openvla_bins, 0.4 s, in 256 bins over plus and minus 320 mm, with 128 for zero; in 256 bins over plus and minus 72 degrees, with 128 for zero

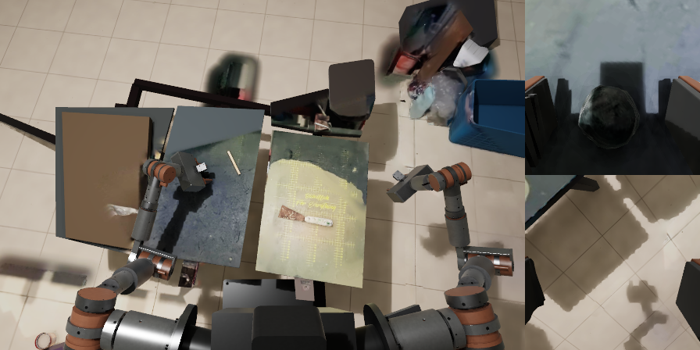R 499 36 1279, 1 6 100, 76 -65 3, 72. L -229 -4 1397, 49 7 87, 40 87 -30, 56. Camera 1346, -1 -32 -95

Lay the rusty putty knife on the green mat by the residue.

128 128 128 128 128 128 254 128 126 120 128 128 128 200
